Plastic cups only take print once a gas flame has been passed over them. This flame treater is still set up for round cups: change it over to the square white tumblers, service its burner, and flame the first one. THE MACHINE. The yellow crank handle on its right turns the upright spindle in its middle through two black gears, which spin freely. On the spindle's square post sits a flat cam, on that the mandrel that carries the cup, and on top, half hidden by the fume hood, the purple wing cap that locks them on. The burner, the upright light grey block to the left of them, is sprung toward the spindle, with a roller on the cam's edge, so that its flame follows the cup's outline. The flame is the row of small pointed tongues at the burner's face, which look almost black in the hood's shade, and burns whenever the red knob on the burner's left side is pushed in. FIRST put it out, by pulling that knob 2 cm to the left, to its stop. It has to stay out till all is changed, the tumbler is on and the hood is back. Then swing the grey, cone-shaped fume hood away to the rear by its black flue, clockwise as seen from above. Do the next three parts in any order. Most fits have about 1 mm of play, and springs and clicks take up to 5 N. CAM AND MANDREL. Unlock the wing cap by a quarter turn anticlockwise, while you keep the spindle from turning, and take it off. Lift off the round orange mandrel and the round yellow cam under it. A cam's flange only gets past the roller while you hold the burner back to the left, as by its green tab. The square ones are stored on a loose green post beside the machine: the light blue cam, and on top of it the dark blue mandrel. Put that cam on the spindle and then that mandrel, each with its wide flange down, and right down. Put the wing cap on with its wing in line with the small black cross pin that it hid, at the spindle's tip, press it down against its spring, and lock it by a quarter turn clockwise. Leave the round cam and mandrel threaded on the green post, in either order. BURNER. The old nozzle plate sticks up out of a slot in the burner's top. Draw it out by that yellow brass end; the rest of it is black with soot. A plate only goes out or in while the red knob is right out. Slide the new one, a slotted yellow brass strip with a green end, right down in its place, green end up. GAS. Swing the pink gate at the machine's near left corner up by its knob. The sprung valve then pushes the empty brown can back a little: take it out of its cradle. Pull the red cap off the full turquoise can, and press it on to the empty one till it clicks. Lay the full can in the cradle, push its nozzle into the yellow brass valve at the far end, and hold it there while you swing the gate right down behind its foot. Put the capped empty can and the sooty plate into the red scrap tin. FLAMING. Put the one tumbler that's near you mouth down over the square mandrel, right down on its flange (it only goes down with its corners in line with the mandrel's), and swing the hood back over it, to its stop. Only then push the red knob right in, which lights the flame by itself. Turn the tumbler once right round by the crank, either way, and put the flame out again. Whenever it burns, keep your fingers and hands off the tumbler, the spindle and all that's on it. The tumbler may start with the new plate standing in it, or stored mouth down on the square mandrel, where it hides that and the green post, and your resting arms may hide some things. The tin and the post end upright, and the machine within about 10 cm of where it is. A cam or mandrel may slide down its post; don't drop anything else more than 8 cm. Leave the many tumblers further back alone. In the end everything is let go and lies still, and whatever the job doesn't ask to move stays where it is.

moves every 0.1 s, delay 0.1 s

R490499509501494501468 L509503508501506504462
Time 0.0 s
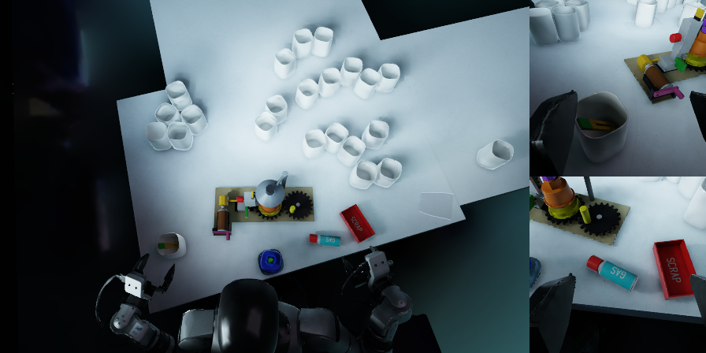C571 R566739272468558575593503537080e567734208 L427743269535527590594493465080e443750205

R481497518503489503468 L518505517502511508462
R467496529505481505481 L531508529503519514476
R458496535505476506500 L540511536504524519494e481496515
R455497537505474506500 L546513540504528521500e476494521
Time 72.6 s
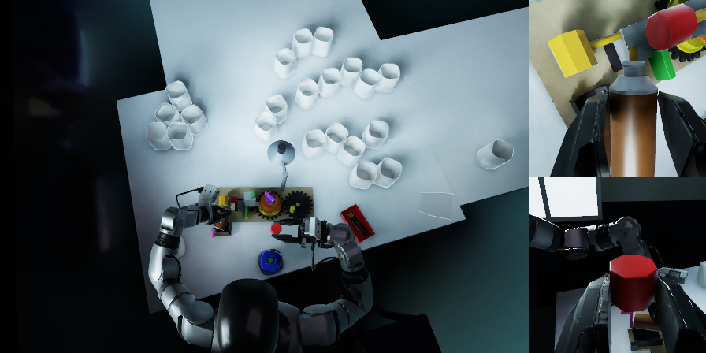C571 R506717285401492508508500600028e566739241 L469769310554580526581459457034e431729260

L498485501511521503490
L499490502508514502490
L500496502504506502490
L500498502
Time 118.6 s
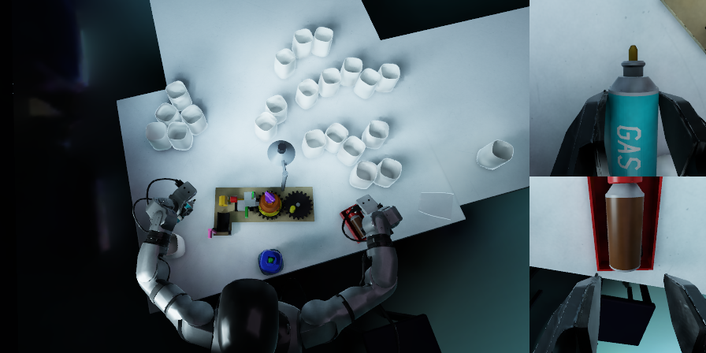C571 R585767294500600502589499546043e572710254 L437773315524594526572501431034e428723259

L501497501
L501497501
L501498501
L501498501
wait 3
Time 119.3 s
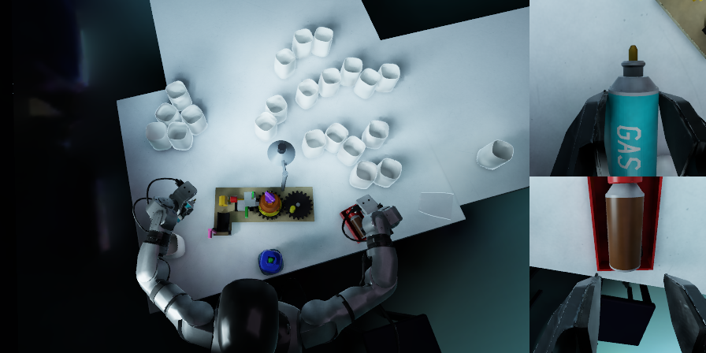C571 R585767294500600502589499546043e572710253 L437773315524594526572500431034e427723259

hold
R491498500504495500484 L508492500501496495490
R482496500508489501484 L517484500502492489490
R471493501512484502491 L528476499503485482490
R461493505514480503500 L536472498503481477490
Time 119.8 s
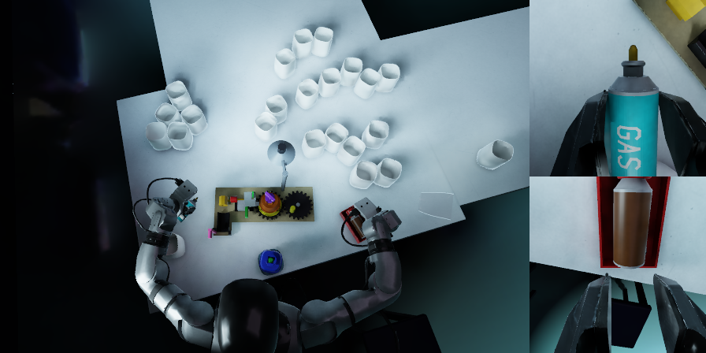C571 R584767293501600506586496551028e574709250 L441769315530591529576496435034e427723259

R455491506517477503500 L537474496503480475490
R451489506519474504500 L536477496503481475490
R445487506522471505500 L530482495503482478490
R440486507524469505500 L525484496504484479490
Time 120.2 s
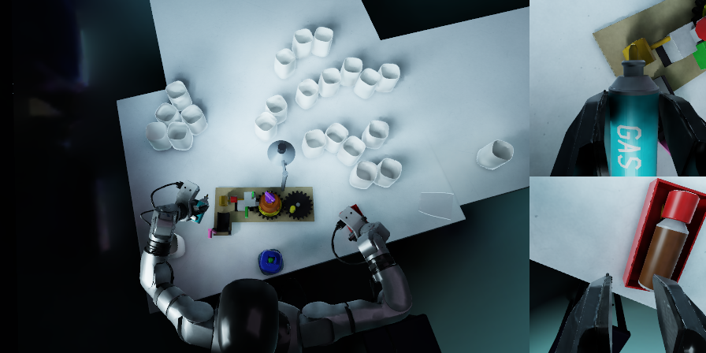C571 R572765291495597522570487570027e577705241 L453762314545579542585475454034e428730256

R437485507524468506500 L520487496504485482490
R436485506524468507500 L518490495503485483490
R438486503524468507500 L521495493501485485490
R438486501524468506500 L526497493501486485490
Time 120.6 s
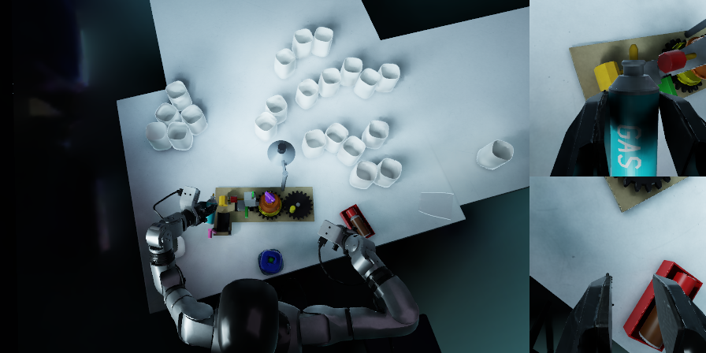C571 R551761291476586544538467586027e578698234 L462759313551565556586457473034e435741253

R440486499524468505500 L519506493498488494490
R442488497522469505500e505521496 L510514494495490502490
R444490494521469504500e506531496 L505512495496496504490e499504494
R446487497523469503500 L506507496e491499493
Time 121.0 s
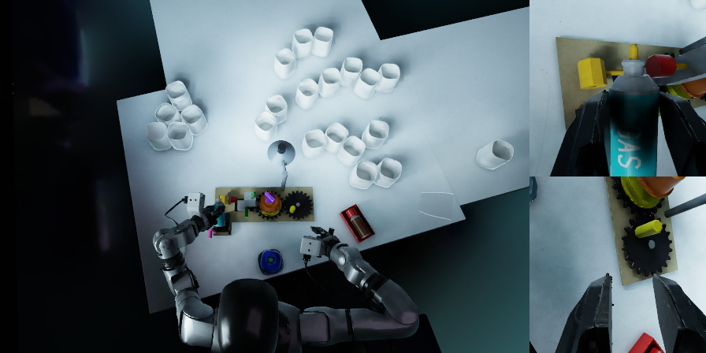C571 R532758290452571552510446583027e578702234 L466762312545566561587453486034e441747251

R448485497524469502500 L505504497
R448489494522469502500 L511501497499502498490
R448493491521469502500 L508501497
R449494491521470502500 L506502497e489496495
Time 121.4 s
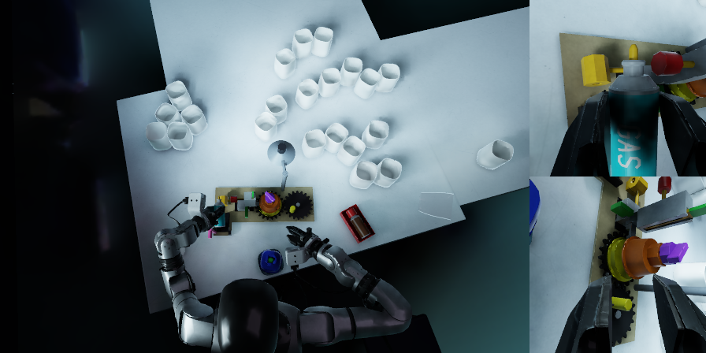C571 R513752290431553549485423562027e578714236 L466763312544566561588454487034e439747250

R456496490518473502500 L505502497e486494494
R461497490515476501500 L504501498
R476499492508485501500 L505499499
R488501494502493501500
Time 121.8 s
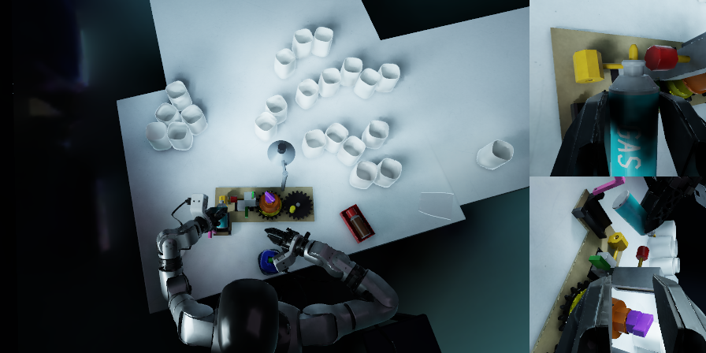C571 R500750288418542538472412538027e575722241 L467763311545566560587453486034e437746249

R496501495 L497500501
R495499496 L499500501
R495498495 L500500500
R495498496
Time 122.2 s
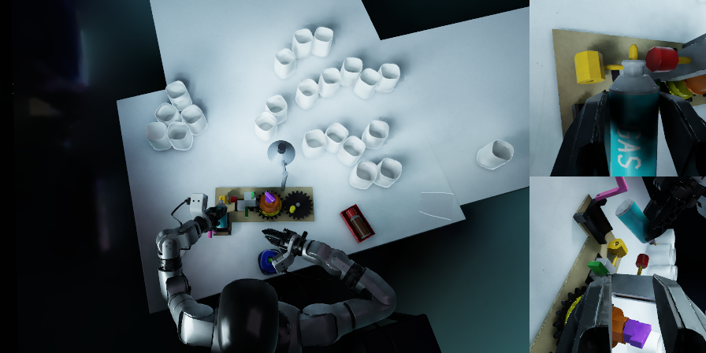C571 R500751288418543537471412538027e575723242 L467763311545566560587453486034e436746249

R496498496
R497499497
R498499498
hold
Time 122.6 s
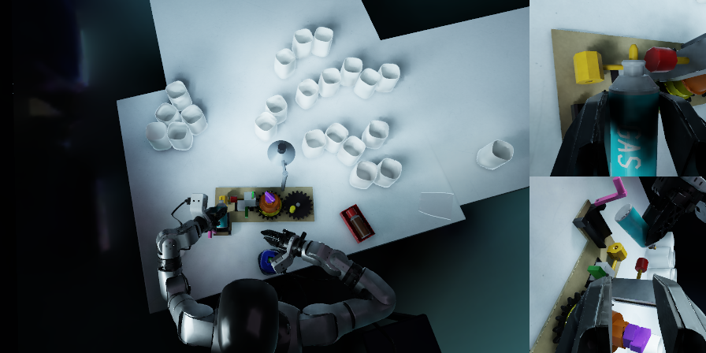C571 R499751287417542536472412539027e574724242 L467763311545566560587453486034e436746249

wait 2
L501506500498500503490
L501512499496500506490
L502516500494500509490
L502513500495499507490
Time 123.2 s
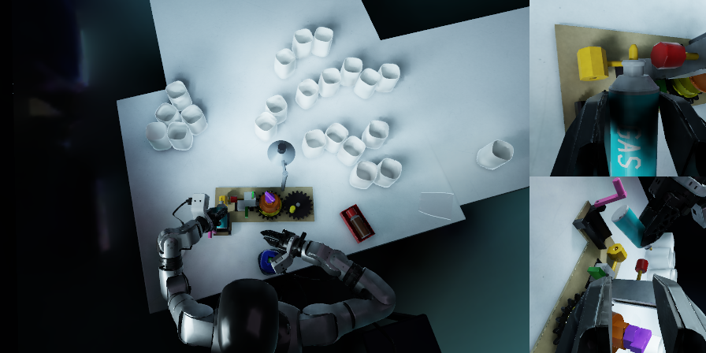C571 R499751287417542536472412539027e574724242 L467766311540571558590458488034e436746249

L502513498494499506490
L502514496494499504490e499498501
L503514496494499504490e499498502
L502512497495498504490
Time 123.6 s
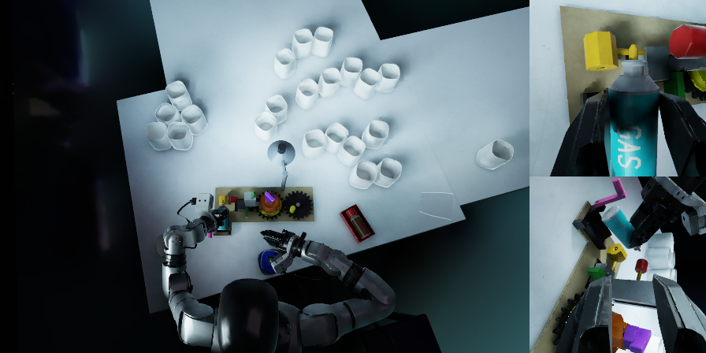C571 R499751287417542536472412539027e574724242 L467770310535577553593463492034e437745251

L501511497494498506490
L499509497494498507490
L499508497494498507490
L499507497495499506490
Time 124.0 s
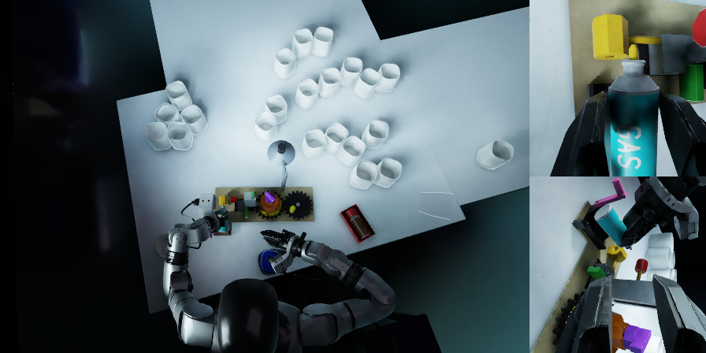C571 R499751287417542536472412539027e574724242 L467774309528583549595470496034e438745252

L500506499495501505490
L500506500496502505490
L500507499495503505490
L499507499496503505490
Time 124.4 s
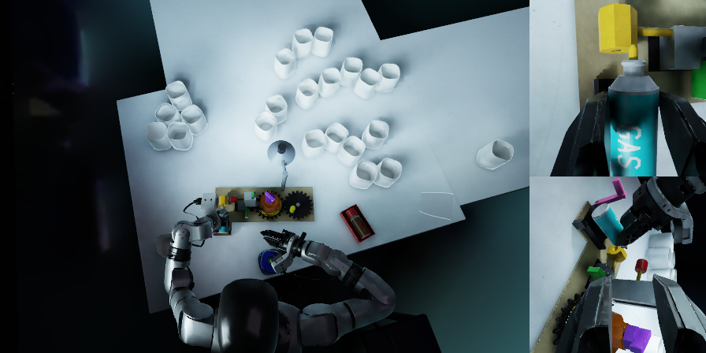C571 R499751287417542536472412539027e574724242 L466776309522587543597477497034e439744254

L500506499496504504490
L500505499497503503490
L499505500497501506490
L498505501498498509490
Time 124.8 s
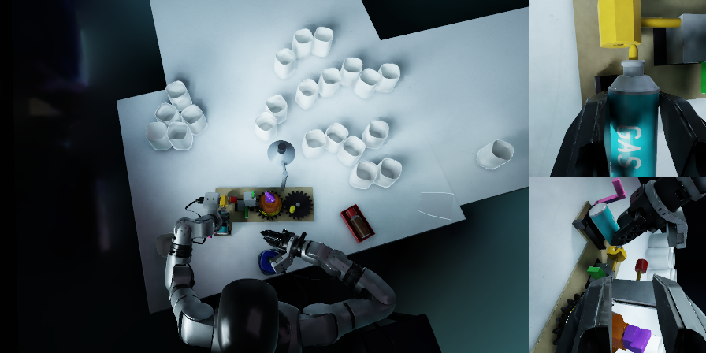C571 R499751287417542536472412539027e574724242 L466778308519590539598481495034e440743256

L498505501498497511490
L499504501499498508490
L500504501499499507490
L500504501500499507490
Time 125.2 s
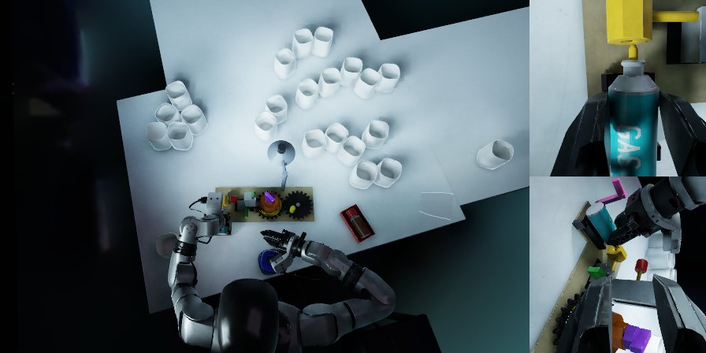C571 R499751287417542536472412539027e574724242 L465780308509593537600492498034e442743257

L500504502500499508490
L499504502501499508490
L499502502501500505490
L499500502
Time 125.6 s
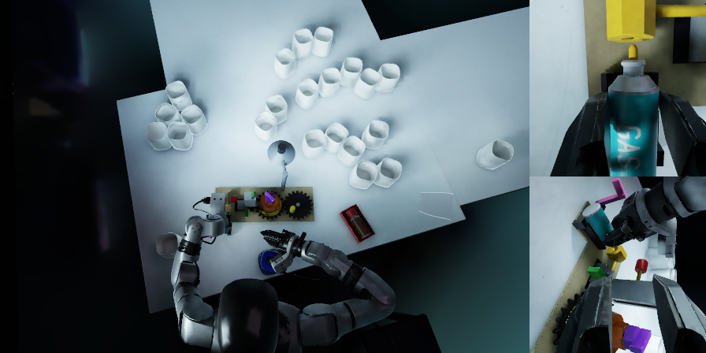C571 R499751287417542536472412539027e574724242 L466781308502593537600498499034e443744258

hold
hold
hold
L500499501500500501514
L500499500500500500506
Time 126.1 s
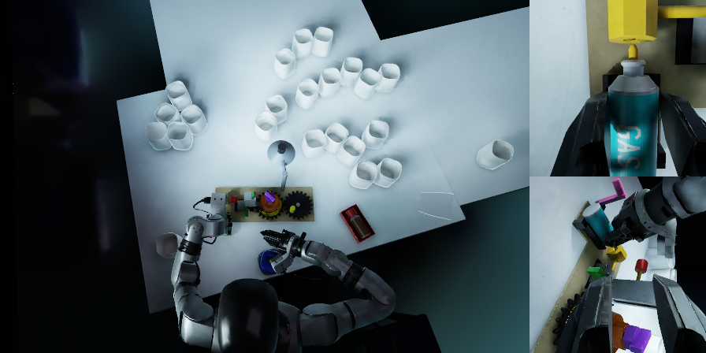C571 R499751287417542536472412539027e574724242 L465781308501593537600499499034e443744258

L499499499
hold
L500500499499500499461
L499500499500500499461
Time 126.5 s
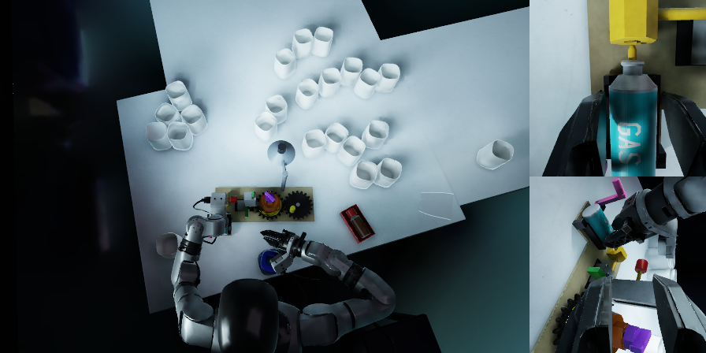C571 R499751287417542536472412539027e574724242 L465781308501593537600500499037e443744258

L499500499500500499468
L499500499500500500468
L499500500500500500468
L499500502
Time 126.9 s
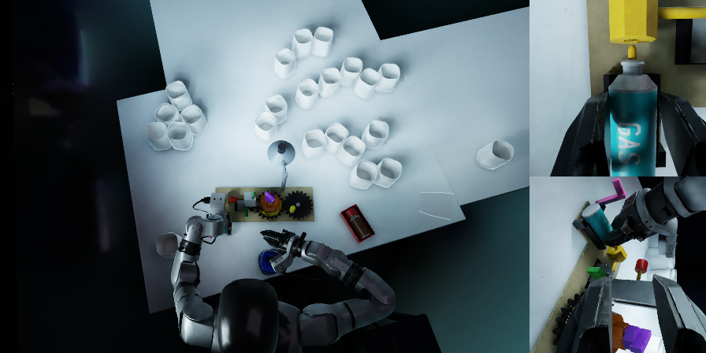C571 R499751287417542536472412539027e574724242 L465781308502593537600499499034e443744258

L500500504
L499500504
L499500505
L500500506
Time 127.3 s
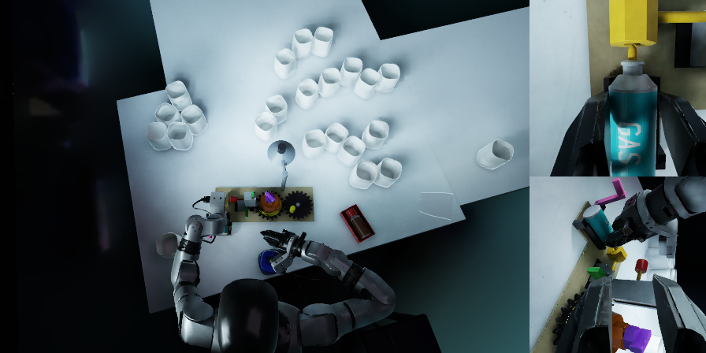C571 R499751287417542536472412539027e574724242 L465781309502593537600498499034e443743258

L500500507
L500500507
L500500506
L500500507
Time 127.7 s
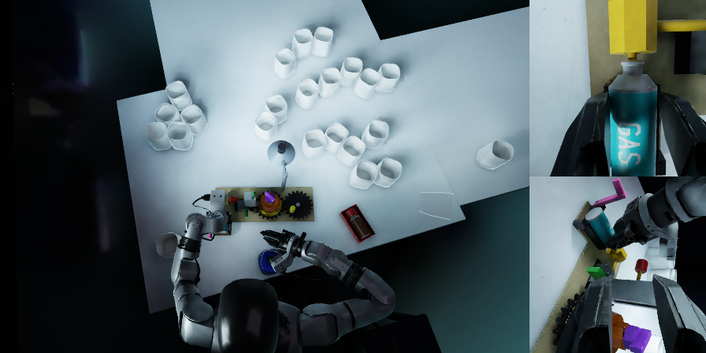C571 R499751287417542536472412539027e574724242 L465781310502593537600498498034e444742260

L500500507
L499500507
L499500506
L499500505
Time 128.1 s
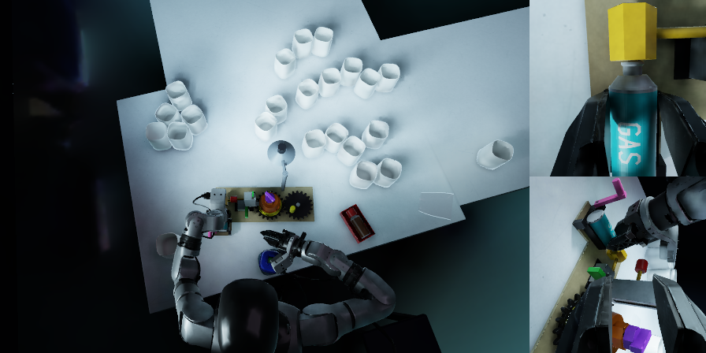C571 R499751287417542536472412539027e574724242 L465781311503593536600498496034e444741261

L499500505
L499500505501497501490
L499500505501497501490
L499500505501497501490
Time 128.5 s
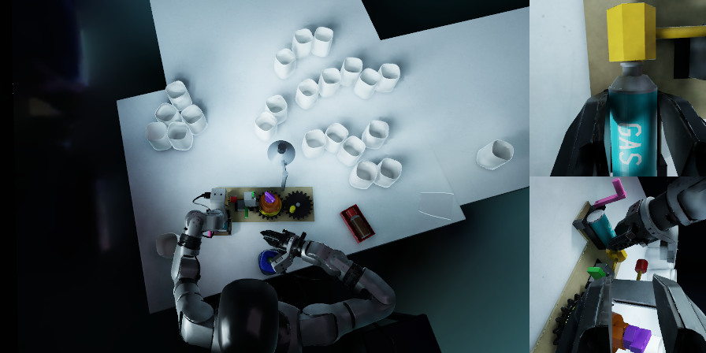C571 R499751287417542536472412539027e574724242 L465781311503593535600498496034e444741261

L499500505501497501490
L499500505501497501490
L499500505502497501490
L499500505502497500490
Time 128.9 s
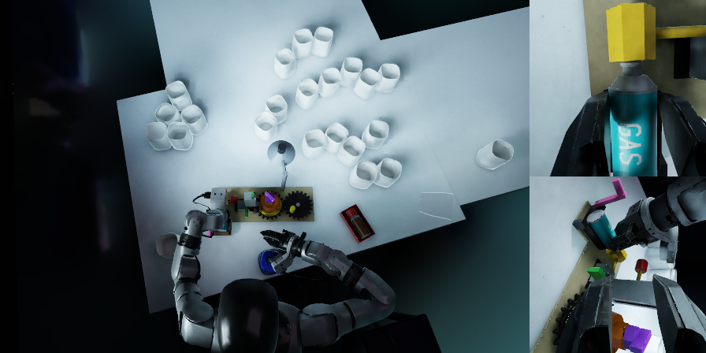C571 R499751287417542536472412539027e574724242 L465781311503594535600499496034e444741261

L499500505502497500490
R501495512501500500500 L499500505502497501490
R502491524502500500500 L499500505501497501490
R488490528504500501500 L499500505501497501490
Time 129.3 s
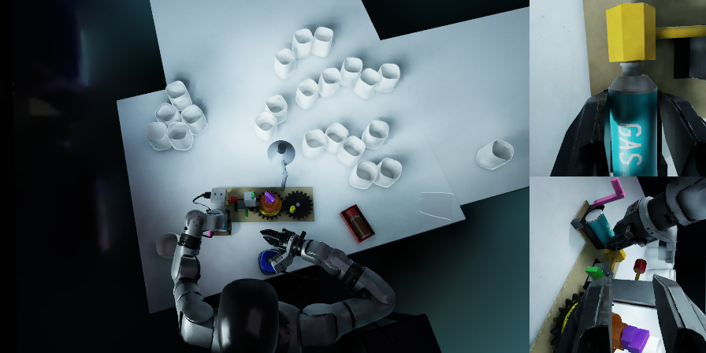C571 R499750289416542536472412538027e573724244 L465781311503594535600499495034e444741261

R473491525505500501500 L499500505501497500490
R464499507505500500500 L499500505502496500490
R465506492504502498500 L500500505502496500490
R465509481504501499500 L499500505502496500490
